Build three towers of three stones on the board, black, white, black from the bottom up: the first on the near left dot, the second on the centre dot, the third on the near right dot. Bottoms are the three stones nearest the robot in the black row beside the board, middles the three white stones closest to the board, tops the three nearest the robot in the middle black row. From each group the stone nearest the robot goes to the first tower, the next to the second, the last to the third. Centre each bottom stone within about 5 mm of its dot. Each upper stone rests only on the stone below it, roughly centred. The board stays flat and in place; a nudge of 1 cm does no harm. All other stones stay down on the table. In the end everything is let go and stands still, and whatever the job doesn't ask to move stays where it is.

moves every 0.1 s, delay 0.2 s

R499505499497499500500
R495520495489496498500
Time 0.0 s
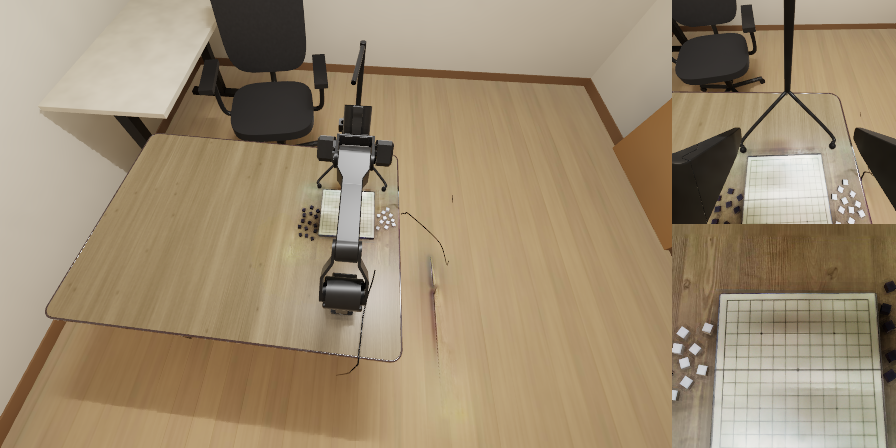C562 R512645389509565575599501487087

R492537487480493496500
R489549478472490496500
R487552470466487496500
R487548463464485496500
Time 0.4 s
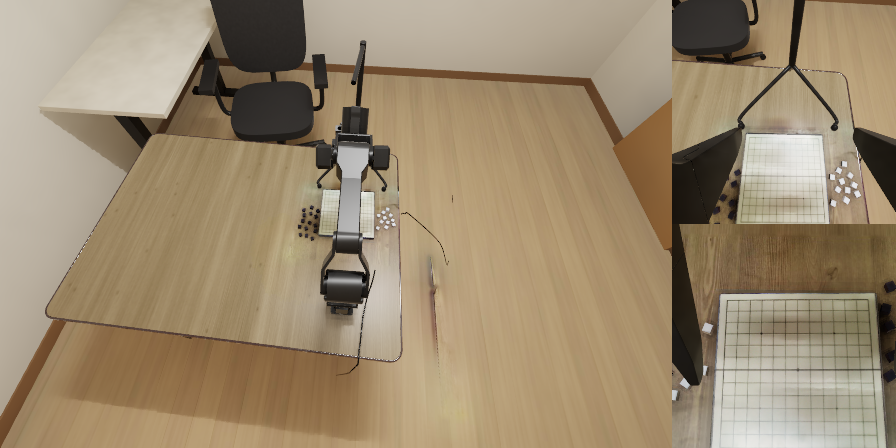C562 R510655385507578562600496494086

R488541459465484497500
R490530460468486498500
R492520467475489499500
R495510479485492500500
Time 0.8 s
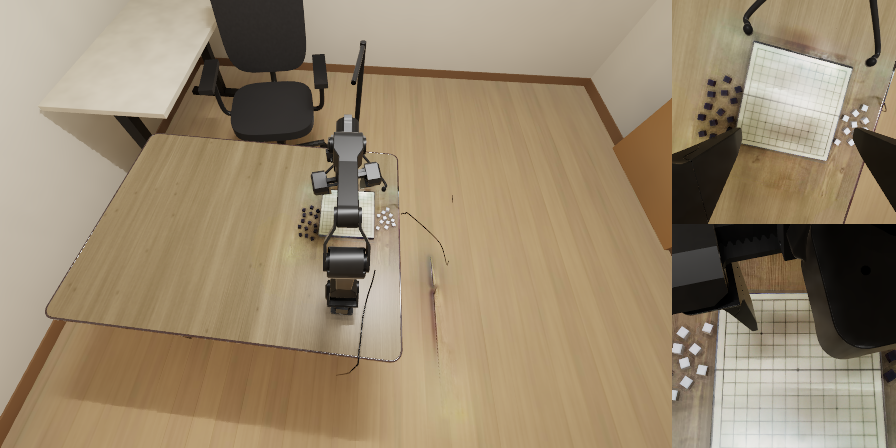C562 R506673371503598519598494517086

R499504491494497500500
R500500499
hold
hold
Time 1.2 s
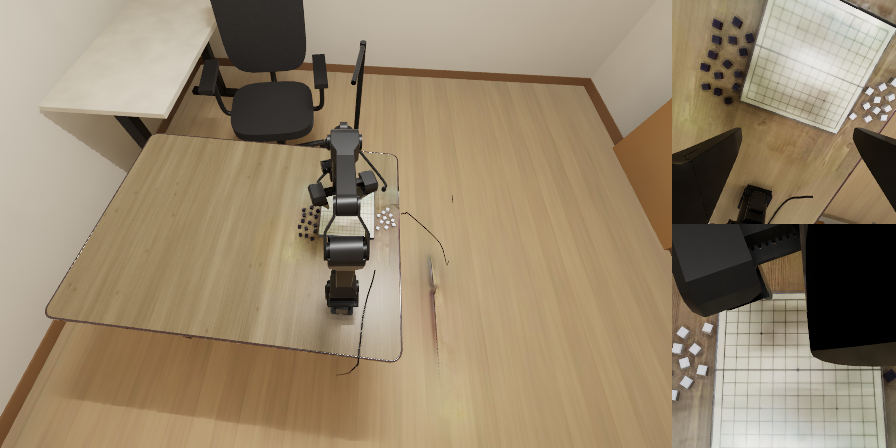C562 R504677364502600500596498527086

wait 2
R499501500500498500500
R495504500500492500500
R490510499500485500500
R485514499500477500500
R481518498500471499500
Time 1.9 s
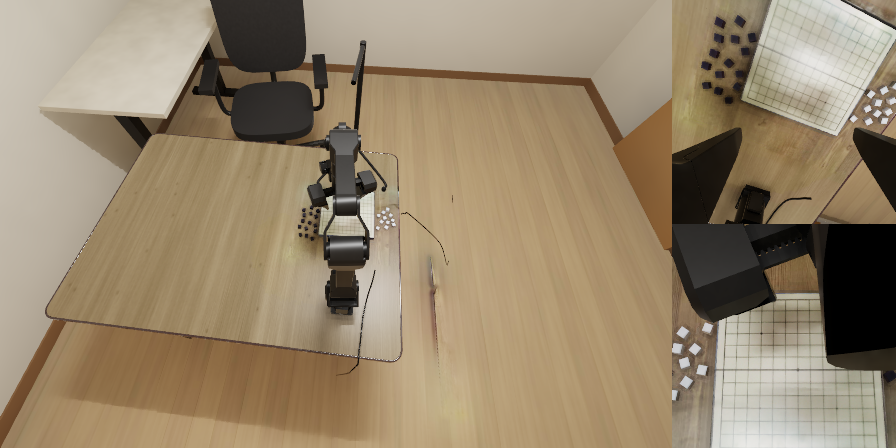C562 R503678364502600500595498532086

R478521497500467499500
R477524495500464500500
R476525492500461500500
R476525490501460499500
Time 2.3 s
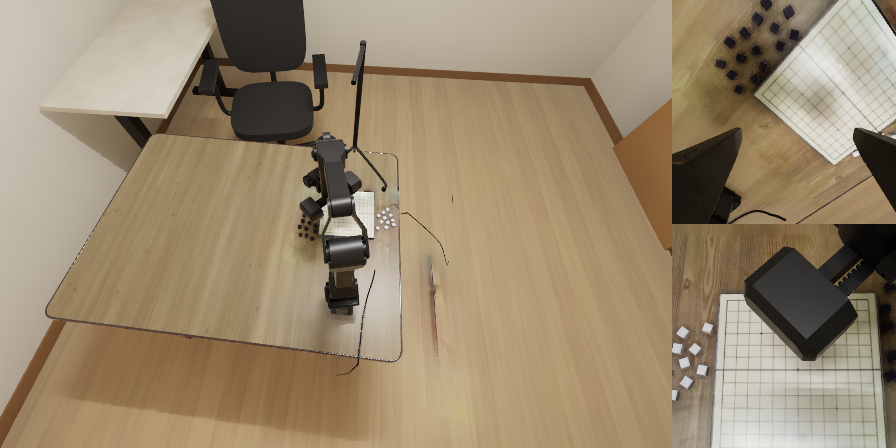C562 R494686363502600501574498567086

R476525488501460499500
R479524488500462499500
R481522487500465500500
R484519488501468500500
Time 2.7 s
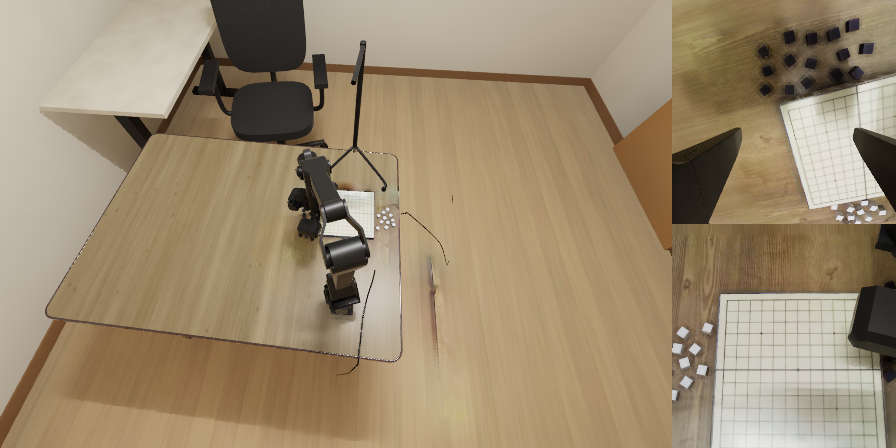C562 R485696358501600502528498596086

R487516488500474500500
R491512491500480500500
R495507495500488500500
R498503498500495500500
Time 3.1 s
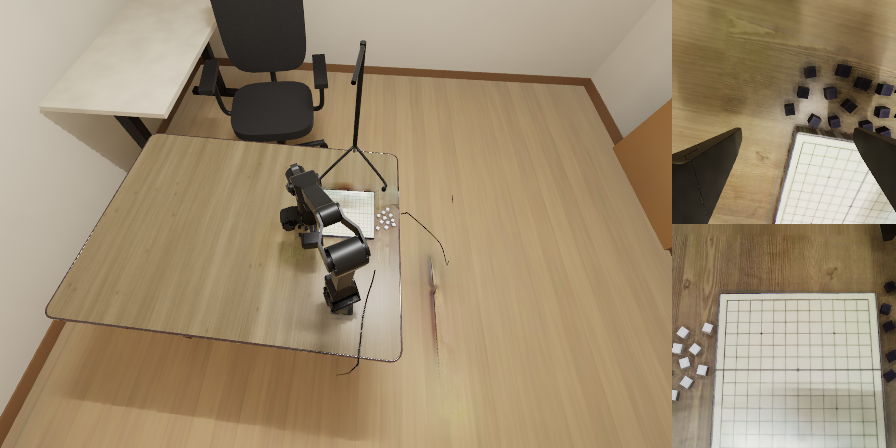C562 R479703353501600502488498599086

hold
hold
hold
hold
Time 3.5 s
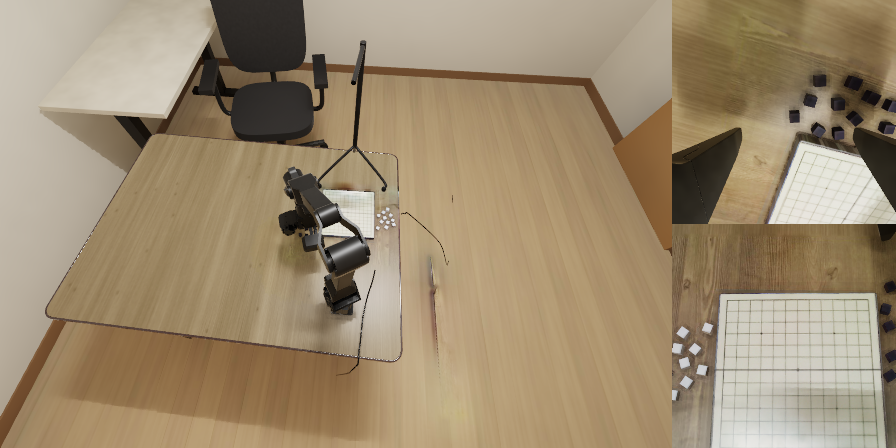C562 R478704352500600502480498598086

R500503500500497500460
R500505501500495500460
R501506500500496500460
R500506500500499500467
R500507499500500500489
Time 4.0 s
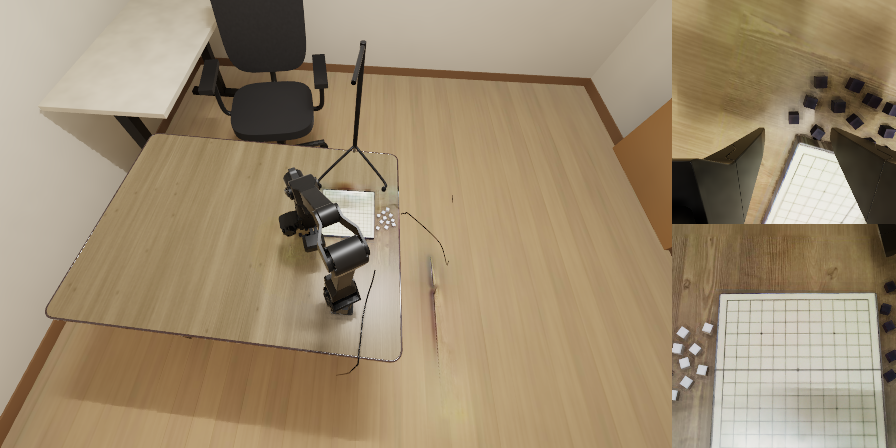C562 R478705352500600502477498597039

R500507500
R500507500500500500505
R500507499
R501505499
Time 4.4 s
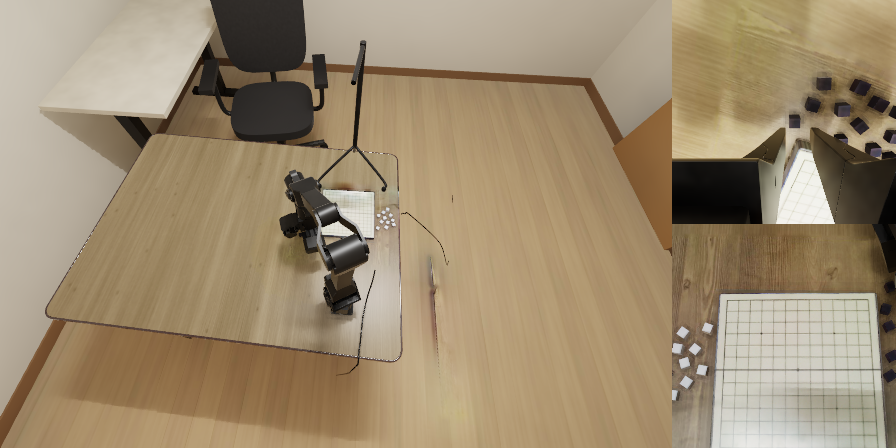C562 R479708352500600502476498597018

R500504500
R500504500
R500505500
R500505499
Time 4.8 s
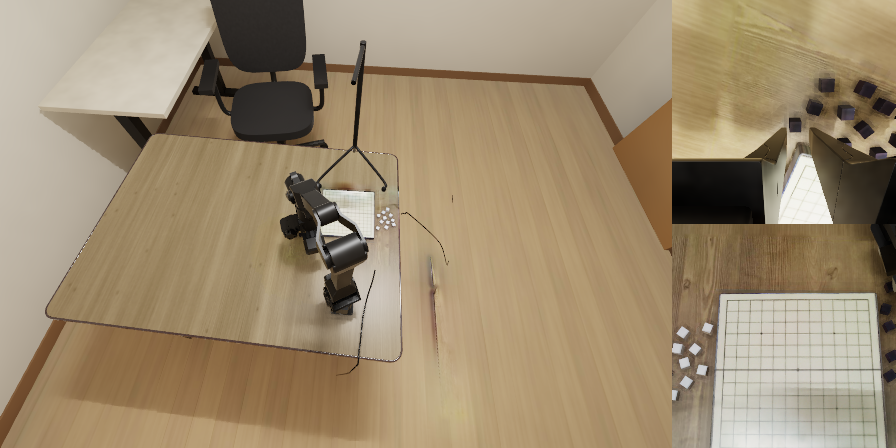C562 R478710352500600502476498597017

R500505499
R500505499
R500505500
R500505499
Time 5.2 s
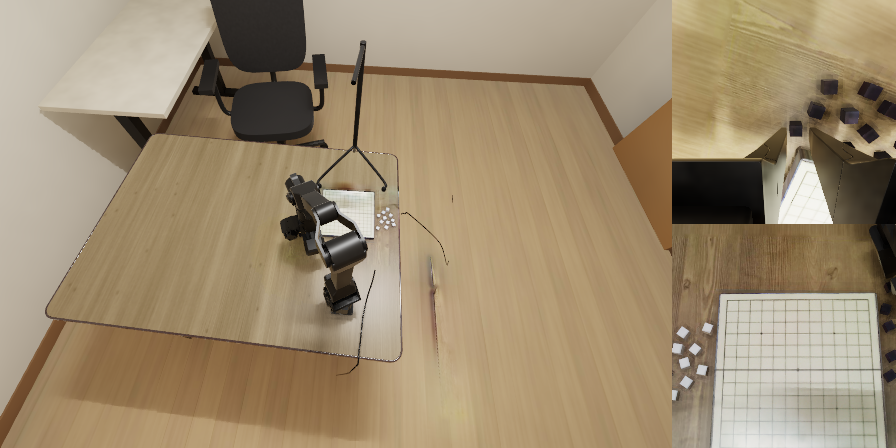C562 R478711352500600502476498597017

R500505500
R500505500
R500504500
R500502499
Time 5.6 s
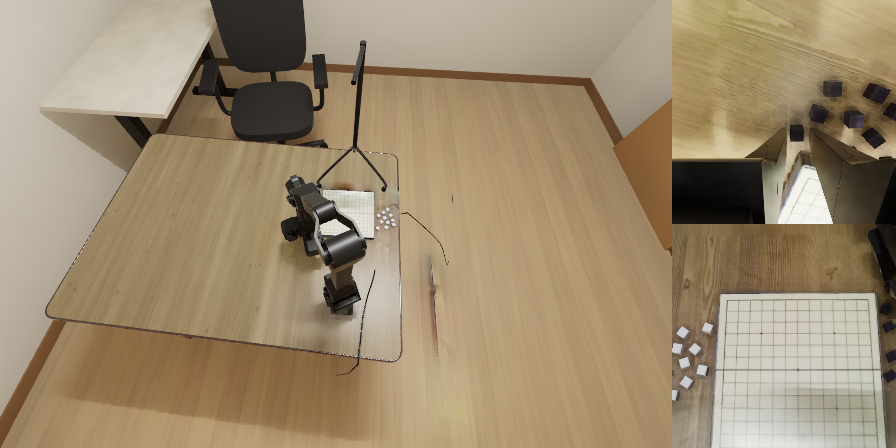C562 R478713352500600502476498597017

hold
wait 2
R500500500500500500490
R500501500500500500490
hold
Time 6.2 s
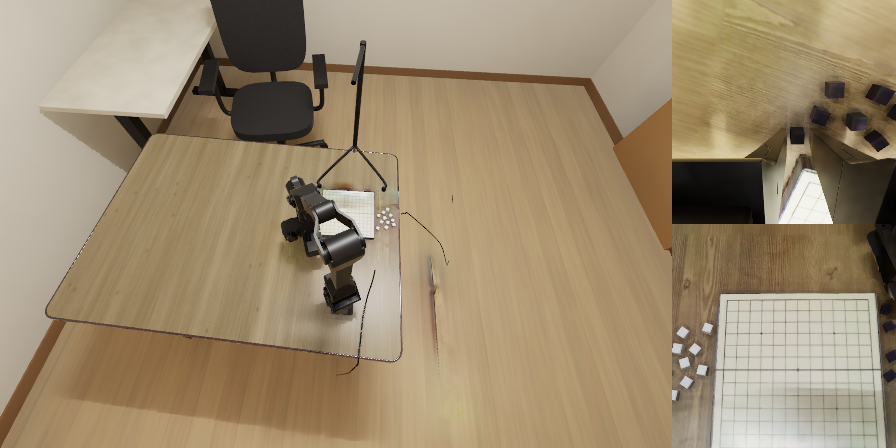C562 R478714352500600502476498597013

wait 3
R501494500
R501488499
R500484501
R499487500
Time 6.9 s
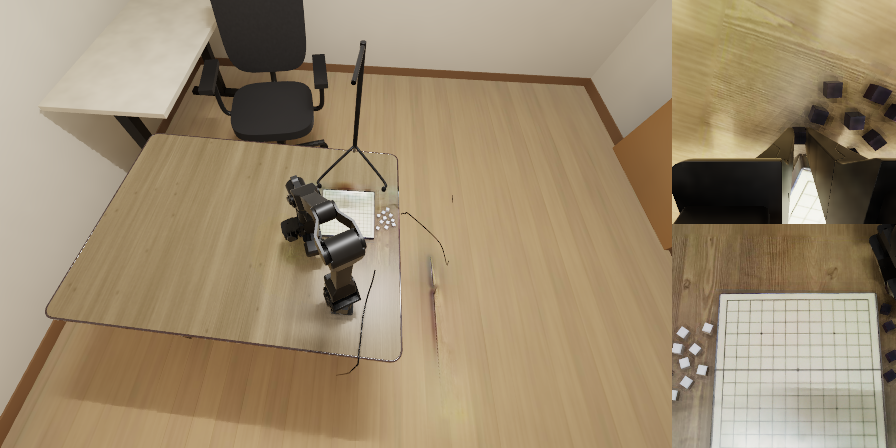C562 R478713352500600503476497597007

R499493501
R500498501
hold
hold
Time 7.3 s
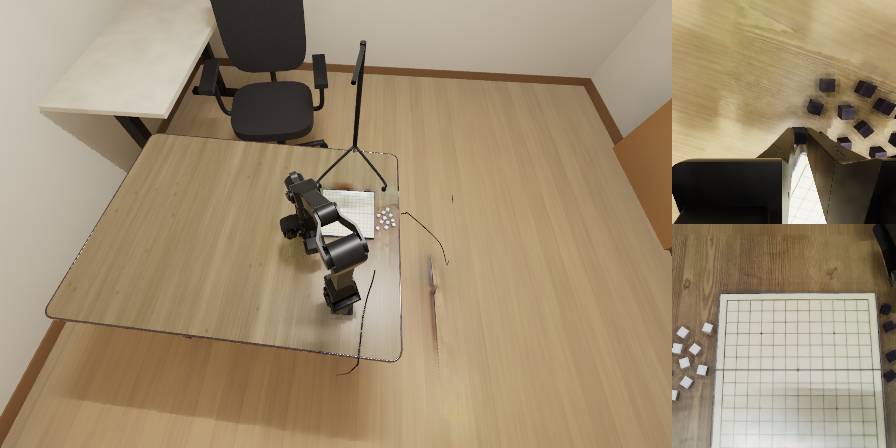C562 R479709352500600502476498597007

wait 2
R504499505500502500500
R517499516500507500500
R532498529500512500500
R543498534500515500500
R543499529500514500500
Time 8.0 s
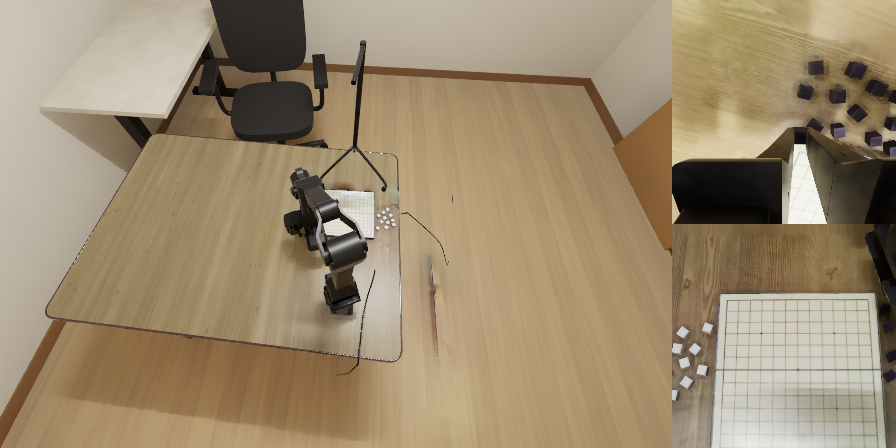C562 R483709356500600502483498599007

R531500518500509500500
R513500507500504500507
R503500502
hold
